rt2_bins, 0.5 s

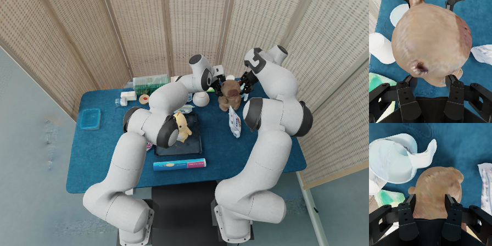R 662 -376 151, 0 42 -91, -100 -1 0, 48. L 656 -252 150, 4 -50 -86, -100 -5 -2, 48. Camera -85 -18 1150, 47 0 -88, -4 -100 -2

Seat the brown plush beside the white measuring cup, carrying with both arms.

0 128 128 112 127 128 127 111 128 129 112 128 128 128 112
